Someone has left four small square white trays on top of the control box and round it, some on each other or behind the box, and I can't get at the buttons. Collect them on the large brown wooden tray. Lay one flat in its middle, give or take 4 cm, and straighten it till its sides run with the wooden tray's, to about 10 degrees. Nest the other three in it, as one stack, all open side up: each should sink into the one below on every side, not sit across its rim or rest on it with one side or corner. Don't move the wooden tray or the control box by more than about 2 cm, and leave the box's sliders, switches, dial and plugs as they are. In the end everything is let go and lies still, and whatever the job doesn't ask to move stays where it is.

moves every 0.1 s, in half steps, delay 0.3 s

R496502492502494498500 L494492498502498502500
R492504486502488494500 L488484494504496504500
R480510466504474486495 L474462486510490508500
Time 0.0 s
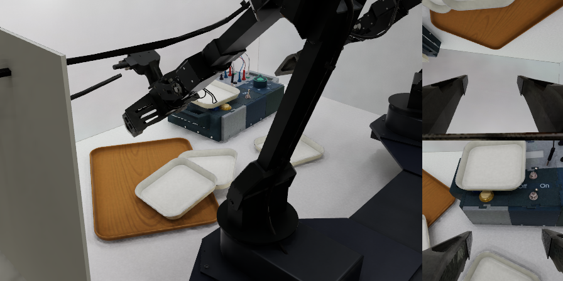C529 R544599529428559537556517581068 L463600458455563564427515434068

R470514452508462480495 L460440478514486510500
R456516434512448474493 L448416466520480516500
R449518424514438470495 L442402460524478520500
R447518420518434470493 L438382448526474526500
R447518420518432470495 L436370440528472528500
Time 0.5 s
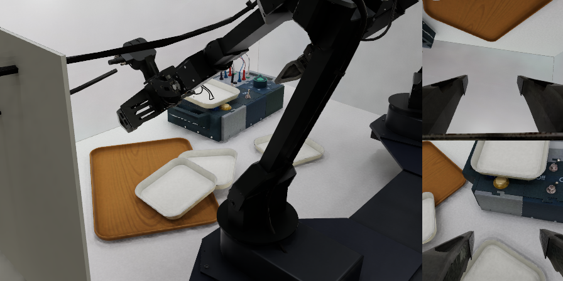C529 R541602521429566524538507592062 L458593454448556564431516430068

R447518420520432470494 L442364430528470530500
R447516420520434472500 L449362424526470532500
R447518420522434474493 L463370422524472532500
R447516420524432474495 L473378424522474530500
R445516420526432476493 L482394434518478526500
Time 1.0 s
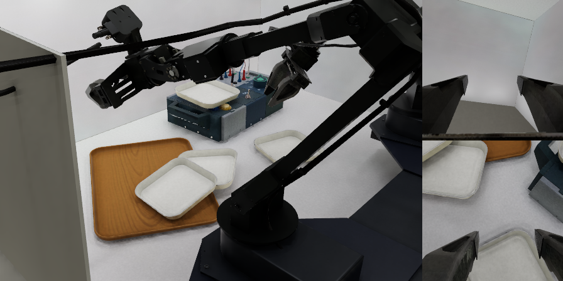C529 R531609503443582500486490599052 L446569440427533560443519420068

R445516420528432478495 L488406442514482524500
R445514420530434480493 L494428458510486518500
R445514418530434480495 L496448470506490514500
R443514416532434482493 L496464486504494510500
R441514414534434484495 L494476494502496506500
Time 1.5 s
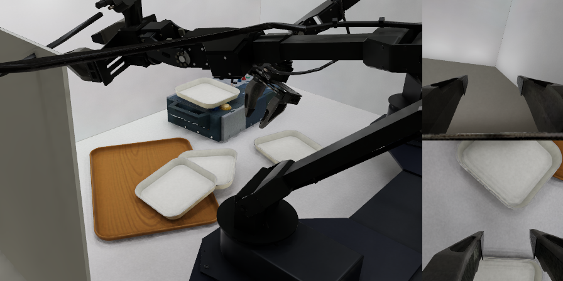C529 R521615485464593494436481574042 L443550426414512550453520414068

R439514412536436488492 L496480498
R439512410538438490494 L496482498
R445508418534446492494 L496482498
R452504426530454494500 L496482498
R460496448522468498500 L496484498
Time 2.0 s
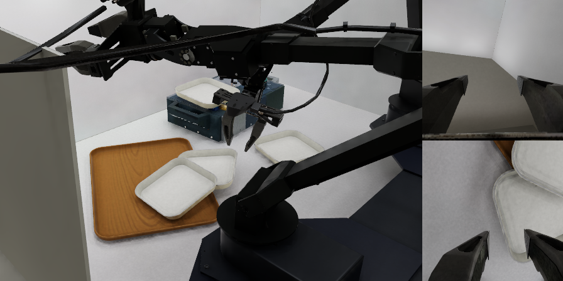C529 R510622466480598506406479527030 L443548425413510549454519414068

R470490466514480500500 L496490498
R478482482506490504500
R486480492500496504500
R488478496
R490478496
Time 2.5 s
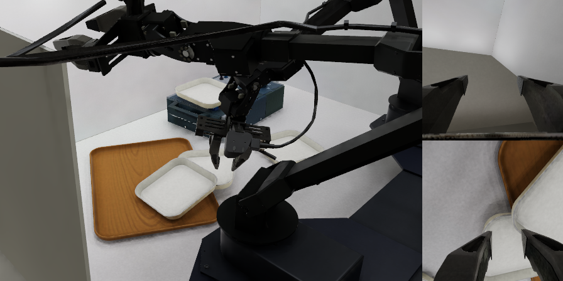C529 R504626456483597518402482501027 L443545424413508548454519413068

R490478496
R490478496
R492480498
R494482498
R494484498
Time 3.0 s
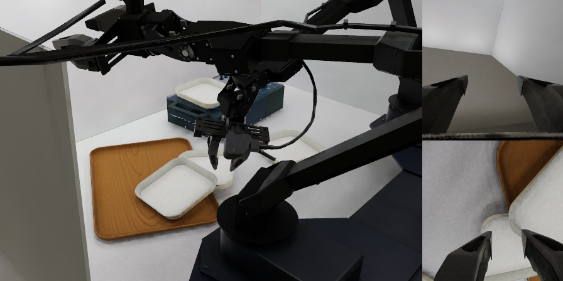C529 R504626456482597518402482500027 L442545424413508548454519413068

R496486500
R498492500
hold
hold
hold
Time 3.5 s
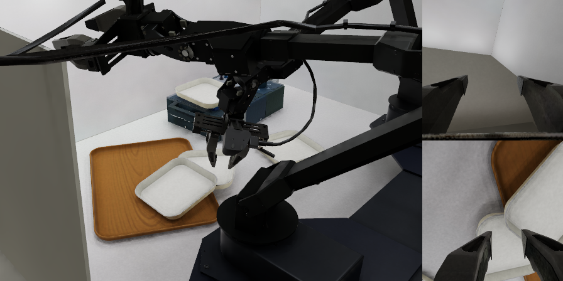C529 R503624455481597517402480500027 L442545424413508548454519413068

R498508502
R496516502
R494530506
R494542508502500500500
R494550512
R496550514
R500544514
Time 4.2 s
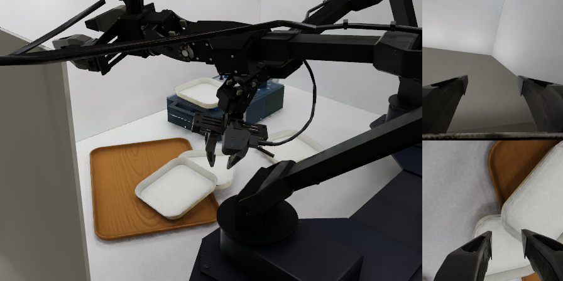C529 R502625455479596516402479499027 L442545424413508548454519413068

R504542514502504496500
R504540512
R504536512
R506534512502502496500
R506534514502504496500
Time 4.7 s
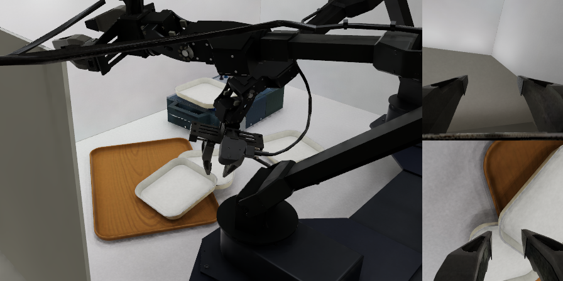C529 R500630455478596516403478499027 L442545424413508548454519413068

R506534514504504496500
R508534512504502494500
R506530512502502494500
R506528512
R506524510
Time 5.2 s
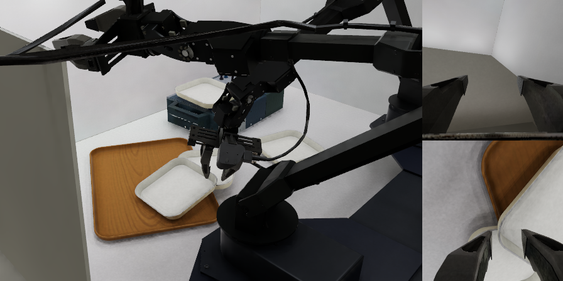C529 R500632456478596517403478499027 L442545424413508548454519413068

R506522510
R506522508
R506522508
R506522508
R506516506
R504508504
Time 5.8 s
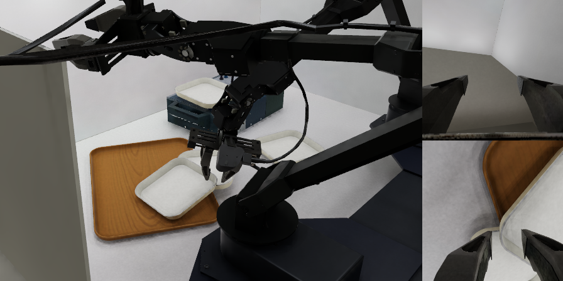C529 R500634457479596517402478500027 L442545424413508548454519413068

R502506502
R502504502
hold
hold
hold
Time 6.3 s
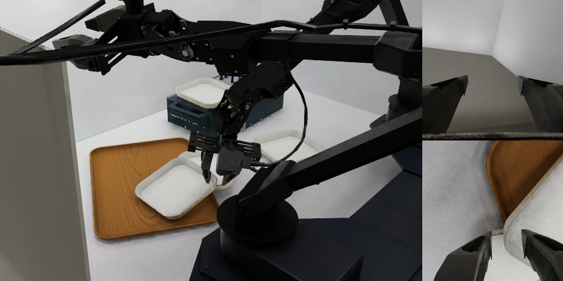C529 R500636457480596518402480500027 L442545424413508548454519413068

R502500500500500500472
R500500500500500500472
R500500500500500500486
hold
hold
hold
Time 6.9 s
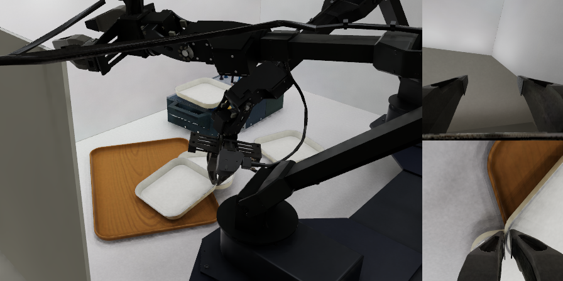C529 R500636457480596518402480500003 L442545424413508548454519413068

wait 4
R500486500
R498474498
R494448496498506504497
R488422490496510508497
R456420490494520514497
R430432492492528520497
R392464501490536522497
R366496511488542522497
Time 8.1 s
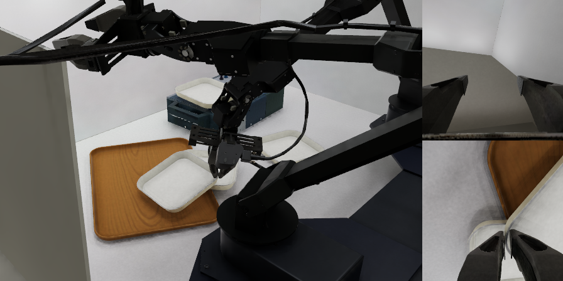C529 R499629458481596519402479506003 L442545424413508548454519413068

R370520515488542520497
R386528513490538520497
R428538504492530518497
R462540496494524516497
R482532492496514512497
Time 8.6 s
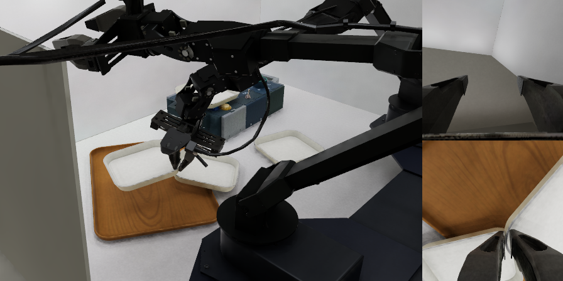C529 R475630459473594519412468536003 L442545424413508548454519413068

R488520490498504508497
R490506492498500506497
R494498492
R496494492
R496492492
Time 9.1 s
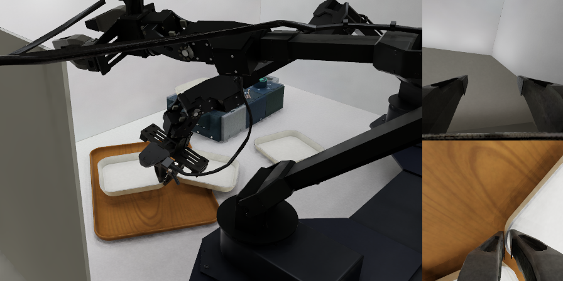C529 R471638460469593520419464546003 L442545424413508548454519413068

R498492492
R498492492
R498492492
R498492494
R500494494
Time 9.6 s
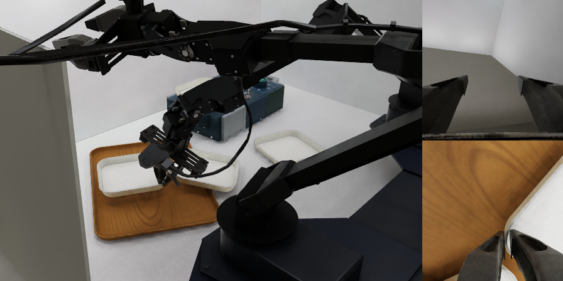C529 R471638460469593520419463546003 L442545424413508548454519413068

R500494494
R500494496
R498494500
R498494502
R498494502
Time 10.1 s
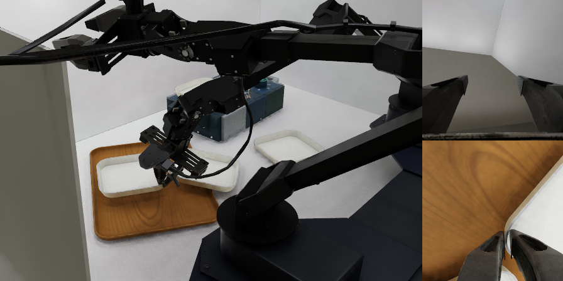C529 R471638459468593519419463546003 L442545424413508548454519413068

R498494502
R498494502
R498494500
R498494500
R498494500
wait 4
R500506500
R504514500
R508520500
R512524500
R512524502
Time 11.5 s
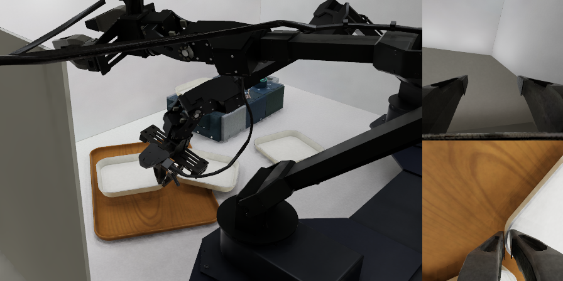C529 R471638459468593519419463546003 L442545424413508548454519413068

R514520502
R512516500
R512512498
R512512498
R514512496
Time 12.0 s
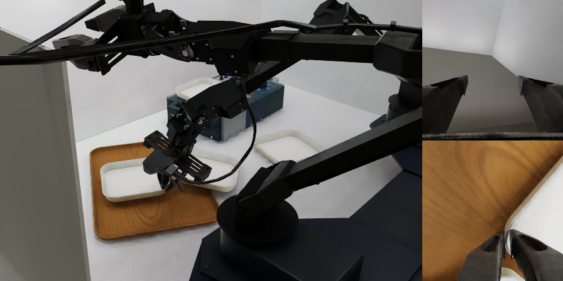C529 R473642459468593519420463546003 L442545424413508548454519413068

R514512496
R510508496
R508506494
R506506496
R504506496
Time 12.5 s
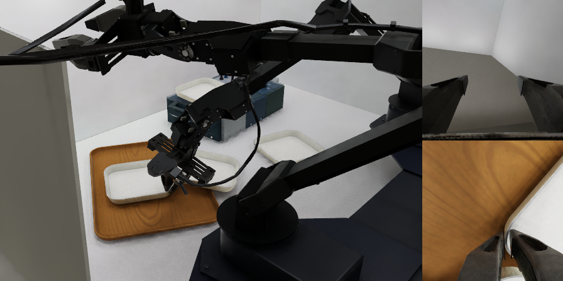C529 R475643460468593519420463546003 L442545424413508548454519413068

R504504496
R504506498
R502504496
R502504498
R502504498
R502504500
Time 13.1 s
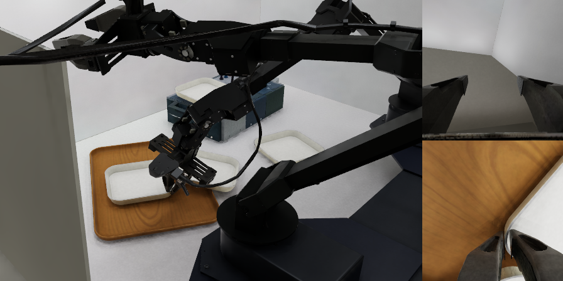C529 R475643459468593519419463546003 L442545424413508548454519413068

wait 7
R502502502500500498519
R502502502500500498519
R502502502500500500514
hold
hold
